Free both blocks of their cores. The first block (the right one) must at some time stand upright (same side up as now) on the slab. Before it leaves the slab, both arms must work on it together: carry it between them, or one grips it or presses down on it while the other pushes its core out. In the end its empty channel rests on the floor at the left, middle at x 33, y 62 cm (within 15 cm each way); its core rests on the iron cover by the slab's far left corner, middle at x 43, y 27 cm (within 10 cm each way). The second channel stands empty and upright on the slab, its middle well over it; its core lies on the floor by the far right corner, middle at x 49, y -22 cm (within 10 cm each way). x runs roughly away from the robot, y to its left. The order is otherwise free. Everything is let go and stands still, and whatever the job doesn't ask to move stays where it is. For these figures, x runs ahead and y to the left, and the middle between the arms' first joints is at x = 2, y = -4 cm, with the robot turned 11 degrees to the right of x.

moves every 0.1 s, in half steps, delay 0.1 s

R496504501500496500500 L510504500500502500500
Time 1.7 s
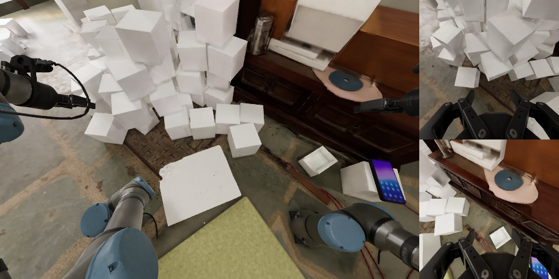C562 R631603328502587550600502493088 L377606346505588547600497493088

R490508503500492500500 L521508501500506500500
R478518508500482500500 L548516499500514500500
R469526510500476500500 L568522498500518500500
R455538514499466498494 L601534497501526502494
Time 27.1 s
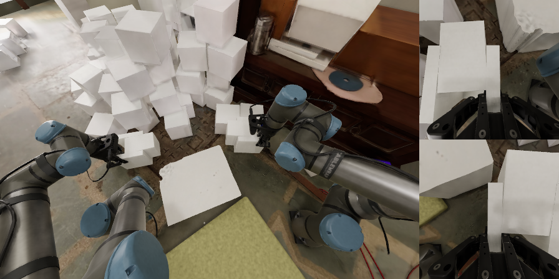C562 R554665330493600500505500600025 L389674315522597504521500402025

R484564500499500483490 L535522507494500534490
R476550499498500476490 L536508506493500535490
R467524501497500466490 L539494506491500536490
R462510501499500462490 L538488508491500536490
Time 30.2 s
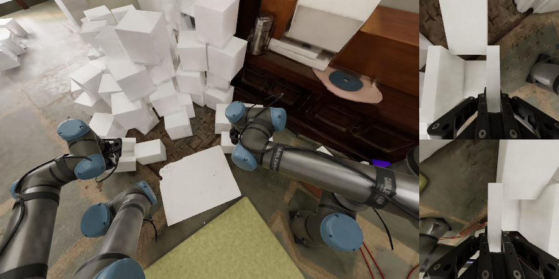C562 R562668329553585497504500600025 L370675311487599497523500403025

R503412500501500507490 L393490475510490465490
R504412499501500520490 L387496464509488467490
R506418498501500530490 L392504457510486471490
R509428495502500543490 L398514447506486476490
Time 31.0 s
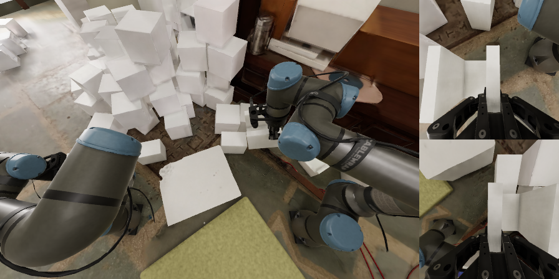C562 R562641327519598499505500600025 L333678295519598508538500407025

R428486451501500523490 L448526465504492492490
R404498437500500513490 L472524482502496496490
R397502432499500508490 L487522490
R390504427499500506490 L496514498
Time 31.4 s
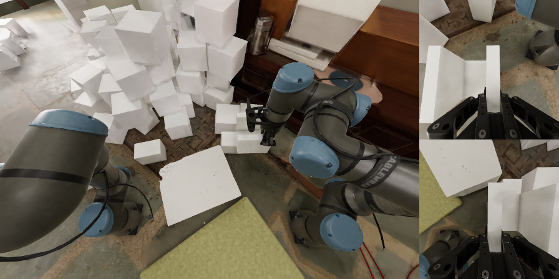C562 R548638318505600499505500600025 L325683290524597511542500409025

R390504427499500506490 L499512498
R389504429501500507490 L499504498
R387504430501500507490
R387504430501500507490
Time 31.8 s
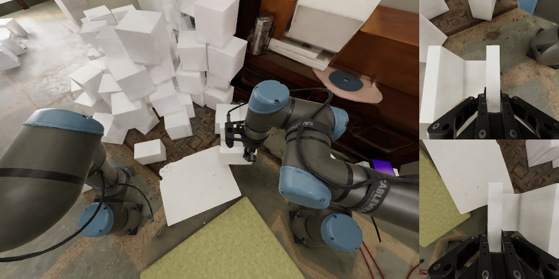C562 R528639304502600500505500600025 L324685289524596511542500409025

R387502427
R389502429499500506490
R389504429499500506490
R402508438501500507490
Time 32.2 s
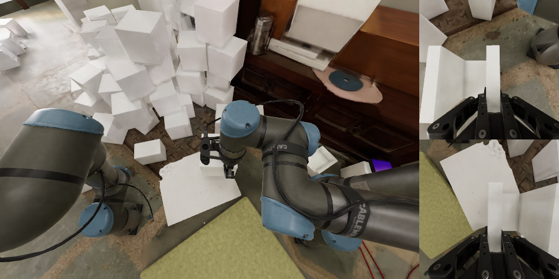C562 R508640291498600500505500600025 L324685289524596511542500409025

R413510445
R442516465
R460522476
R484524490
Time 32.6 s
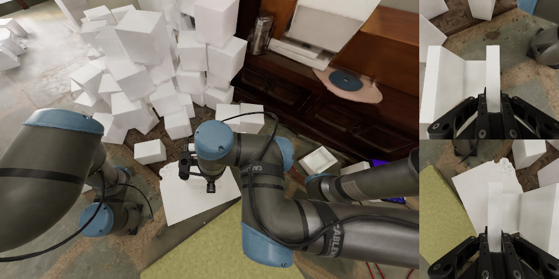C562 R494642282495600500505500600025 L324685289524596511542500409025

R493526495
R500520500
R500516500
R500508500
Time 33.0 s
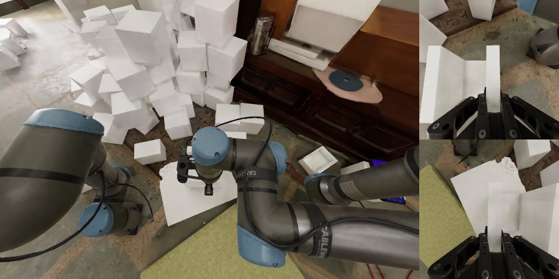C562 R493646281495600500505500600025 L324685289524596511542500409025

hold
hold
hold
R500502500501500502531 L500502500500500500530
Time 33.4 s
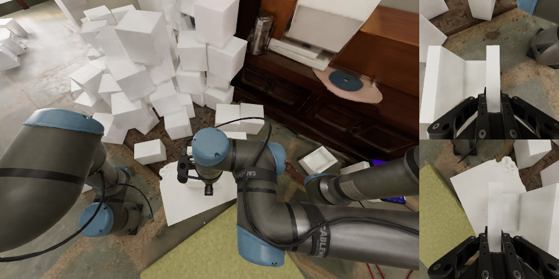C562 R493646281495600500505500600025 L324685289524596511542500409025

R500504500500500503531 L500502500500500500530
R500500500498500501531 L500502500500500500530
R500496500500500500521 L501500502500500500521
R500488500500500500509 L501492502500500500509
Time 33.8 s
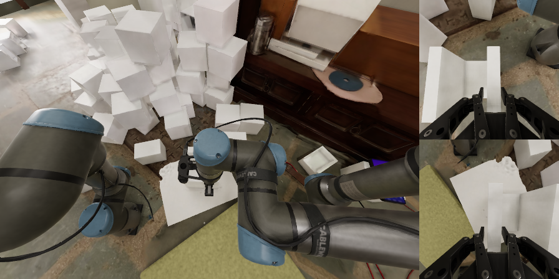C562 R493647281495600500505500600051 L324685289524597511542500409050

R500484500 L501484502
R500460500 L500464500
R500444500 L500450500
R507426502 L493432501
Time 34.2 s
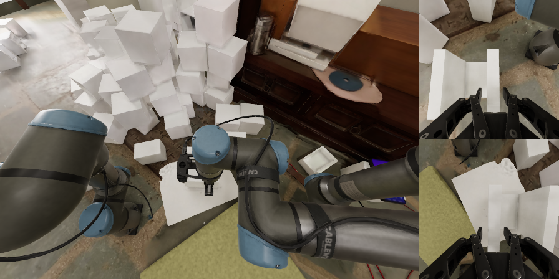C562 R493643281495600500505500600056 L324681289524596511542500409055

R515422503 L488424502
R531422506 L474422503
R541428505 L465426505
R549444506 L458440506
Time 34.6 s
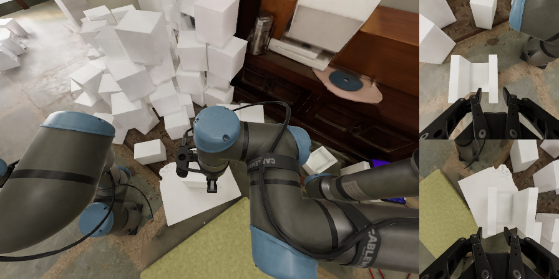C562 R496629282495600500505500600056 L321667290524597510542500409055

R549452506 L460450508
R536470506 L470468504
R524478504 L478478505
R510490502 L491492502
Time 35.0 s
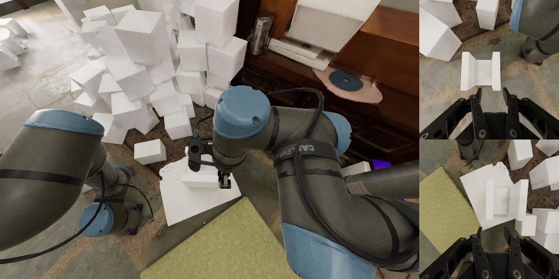C562 R504621283495600500505500600056 L315659290524597510542499409055

R506494501 L496496501
hold
hold
hold
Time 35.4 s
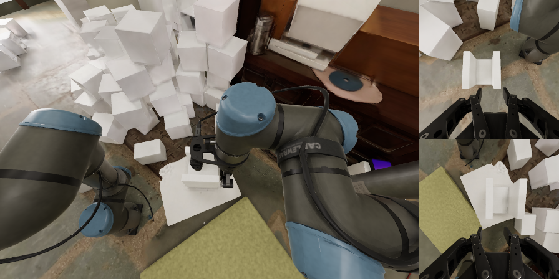C562 R505620283495600500505500600056 L314658291524597510542499409055

hold
hold
hold
hold
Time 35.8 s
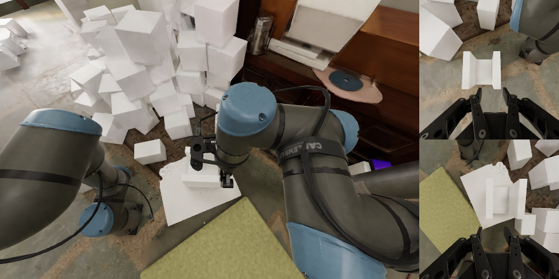C562 R505620283495600500505500600056 L314658291524597511542500409055

hold
hold
hold
hold
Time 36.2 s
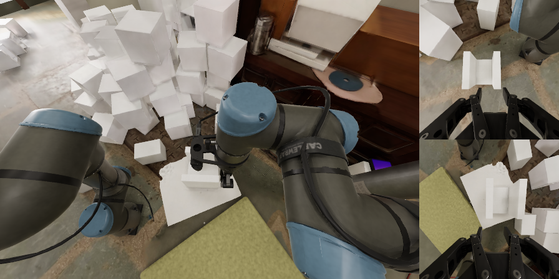C562 R505620283495600500505500600056 L314658291524597511542500409055

hold
hold
hold
hold
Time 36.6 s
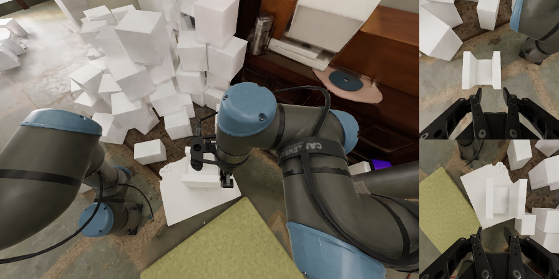C562 R505620283495600500505500600056 L314658291524597511542500409055

done
